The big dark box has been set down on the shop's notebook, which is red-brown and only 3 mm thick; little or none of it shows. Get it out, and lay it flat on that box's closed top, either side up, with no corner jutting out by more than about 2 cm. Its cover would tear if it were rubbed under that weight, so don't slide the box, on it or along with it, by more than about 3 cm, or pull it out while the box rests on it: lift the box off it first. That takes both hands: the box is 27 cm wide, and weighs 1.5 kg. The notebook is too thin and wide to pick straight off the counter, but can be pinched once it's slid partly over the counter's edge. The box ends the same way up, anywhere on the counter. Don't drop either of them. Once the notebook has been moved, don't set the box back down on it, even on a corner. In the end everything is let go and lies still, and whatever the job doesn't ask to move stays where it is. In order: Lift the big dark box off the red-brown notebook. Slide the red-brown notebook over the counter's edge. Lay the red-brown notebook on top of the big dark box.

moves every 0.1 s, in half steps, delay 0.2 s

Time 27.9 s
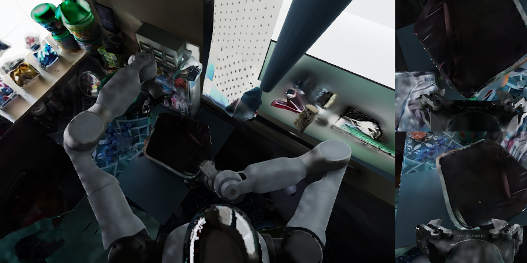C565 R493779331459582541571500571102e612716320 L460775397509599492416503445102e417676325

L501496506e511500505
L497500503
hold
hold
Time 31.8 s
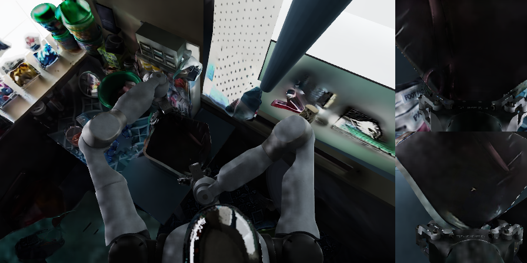C565 R492801338480585549593500538102e579695334 L462801395505600493415501448102e422686329

R495496511 L514502487
R493494513 L516502485
R492492517 L518504484
R490492516 L518504484
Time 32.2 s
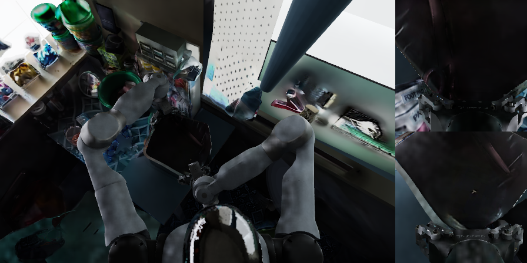C565 R492801338481585548593499538103e579695334 L462801394505600494415501447102e422685329

R490492516 L518504486
R490492516 L518506486
R490492516 L518506486
R490490516 L518504486
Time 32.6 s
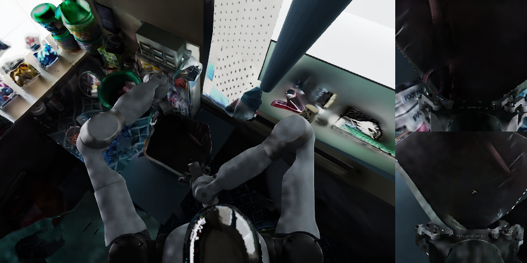C565 R492801338481586548592499538103e579695334 L462801394504600494415501447102e421685329

R490490516 L518504486
R490492516 L518506486
R490492516 L518504486
R490490516 L518504486
R490490516 L518506486
R490492516 L518504486
R490492516 L518504486
R490490516 L518504486
R490490516 L518504486
R489490518503500503490 L518504486499502498491
R489488520503500503490 L520504484499502498491
R486482523503500503491 L525502483497502497491
R481474528503500505494 L527498484
R476462531505500505495 L529490484
R473452535507500506500 L531480483
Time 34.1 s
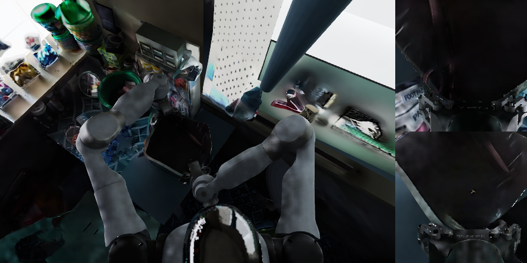C565 R493801338483587546592498538096e579694334 L462801394504600494415500447102e421684329

R472450536508500508500 L534478486497502495490
R478448538508496508500 L531478483498498493490
R482444539508492508500 L528476478498494493490
R482440541510490509500 L526472478498494493490
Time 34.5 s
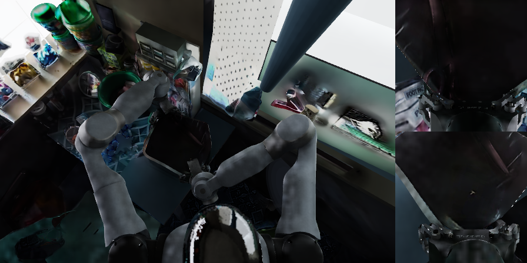C565 R493798338483588545592498539096e581692334 L461797394503600495416499445101e421682328

R478450538510494509500 L532482479496498493490
R484456541508488510500e540490489 L527490474496492493490
R489458545508478510500e562488482 L518492467496484493490
R491454551512478511500 L517488465498480491504
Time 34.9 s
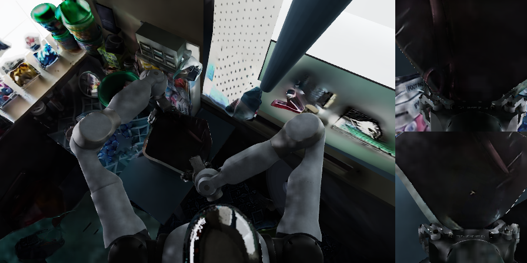C565 R495795339480588542589498546095e587688332 L459793393503600495421499439100e417680326

R485460544510486509500 L528492470496490493500
R489462545510484509500 L532496469496490491500
R492462550510478509500 L525496465496484493500
R495460554510476509500 L522494462496480491500
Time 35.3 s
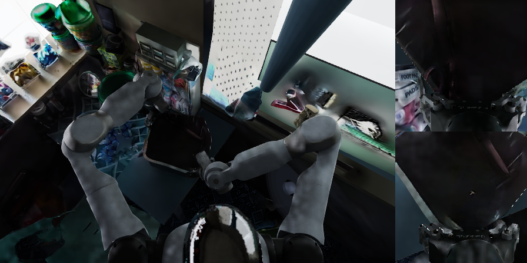C565 R498794342473588538581500558095e597686329 L455792391503600496430499428099e413678323

R487462546510486509500 L532494471498490491500
R485462546510488509500 L534494471498490491500e492484490
R483462545510480509500 L527492465498486493500e489482487
R482460547510478509500 L524490463498482491500
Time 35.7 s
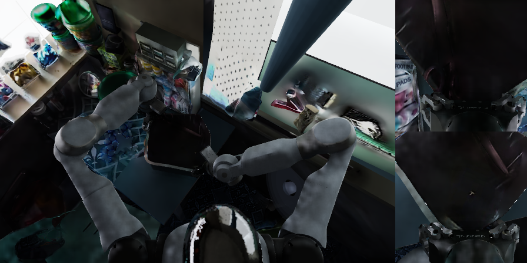C565 R501793345468588534573500568095e605682325 L452792388504600497441500419099e408677320

R481460545510482509500e525488483 L530490468498488491500
R478462540510484511500e518488486 L533492467498490491500
R476460539508482510500 L531490465498488491500
R474460537508480508500 L528490462496486491500
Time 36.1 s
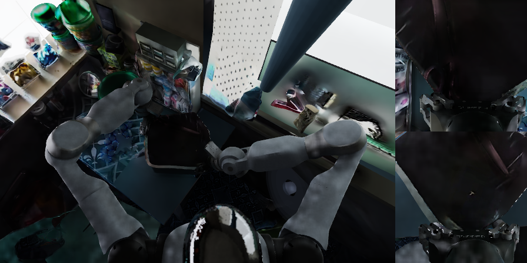C565 R502793348463588530563500578095e609680322 L448791384504600498453500412099e404675316

R474458539510482509500 L529488464498486491500
R472460530508488510500 L536488472498494491500
R467460527508490510500e484462500 L533488475498496491500
R460458529508488508500e475456502 L527486474498494491500
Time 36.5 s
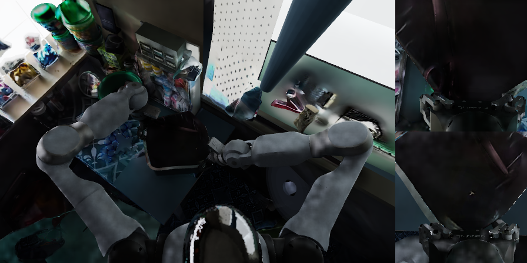C565 R503792351459588525554501584095e610678320 L445791380504600499463500407099e399674312

R455456530508486508500 L519486472498492491500
R455456530508484510500 L519484472498492491500
R459458525508488510500 L527486476498496491500
R456460520508490510500e472466503 L526486480498498491500
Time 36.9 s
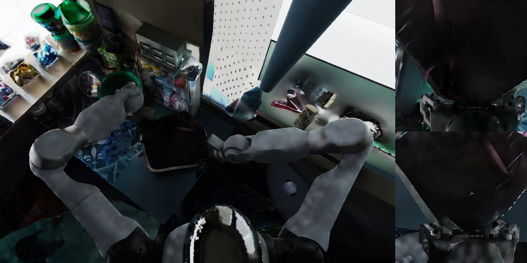C565 R501791352457588522547501588095e607673321 L441789377505600499471500404099e396673309

R451460517508490510500e466460506 L520486476498498491500
R444458517508490508500 L514486475499498494500
R445458515506490510500 L514486475499498494500
R445458513506490510500 L516486477499498494500
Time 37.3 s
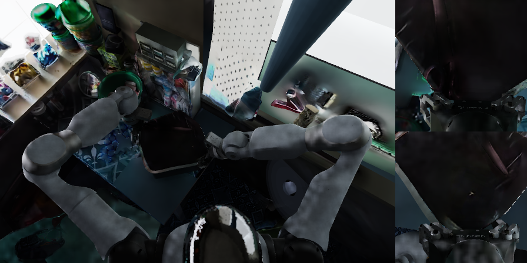C565 R498790353456588520542500591095e604669321 L437788374506600499476501403099e392673305

R444458511508492510500 L516486477499500494500
R443458506508492510500e472476503 L514488475499500494500
R442460502505492512500e470474503 L513490472498500493500
R442462502505492512500 L513490470498500493500
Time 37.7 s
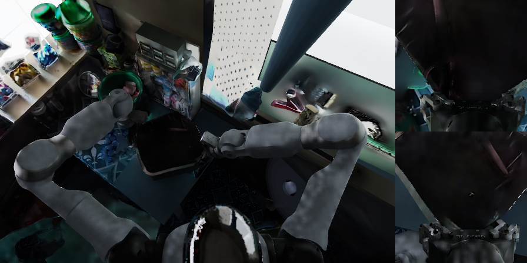C565 R495789352456588518539500592095e600668323 L433787371506600500480501402099e388673300

R444462503505492512500 L516490475499502494500
R444462501506492510500 L517490473499502494500
R443462498506494510500 L513492472499500494500
R443462498507494512500 L513492470
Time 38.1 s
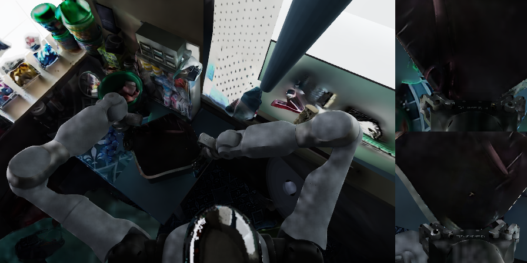C565 R492789350455588516536501593095e596666324 L430787367507600500483501401099e385674295

R443462496505492512500 L513490470499502496500
R443464496505492512500 L513490472499502496500
R446464495505492512500 L516492469499502494500
R447466491505494512500 L518494467499502494500
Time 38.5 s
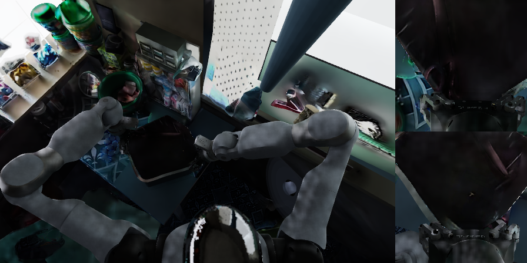C565 R488789348455588515533501594095e594666324 L426787363507600500486501401099e381675290

R447466489505494512500 L519494466499502496500
R447466489505494512500 L519494466499502496500
R449464491505494512500 L518494467
R449466489505494512500 L518494467499502494500
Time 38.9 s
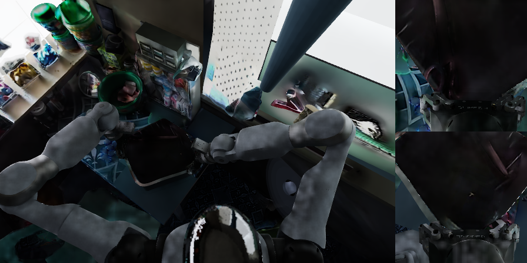C565 R486789344455588515531500595095e592666325 L423787358507600500488501401099e378676285

R450466488505494512500 L519494466
R448466485503494511500 L519494464499502496500
R450466486503494511500e499512504 L519494464499502496500e490502475
R450466488505494512500e501514504 L521494466499502494500
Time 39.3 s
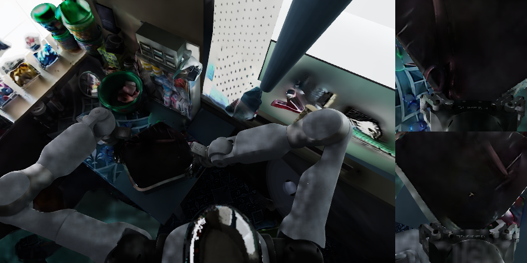C565 R484789340454588514529500596095e591666326 L421788352506600501490501400099e375679279

R450466488505494512500 L521494466499502494500
R450466488503494511500 L521494466
R450468486503494511500 L521494466499502496500
R450468486505494512500 L521494464499502494500
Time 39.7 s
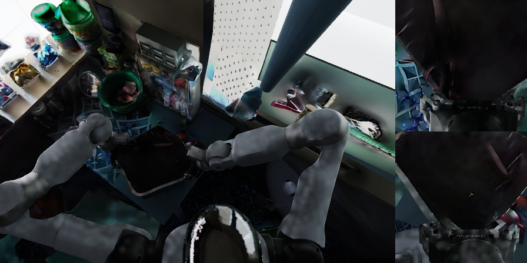C565 R482789336454588512527500596095e590668327 L418788347507600501492501400099e373681272

R450466486505494512500 L521494464499502494500
R450466486503496513500 L519496466e491514471
R450468484503496513500e501514504 L521494466499502496500e493516471
R450468484503494513500e501516506 L521496464
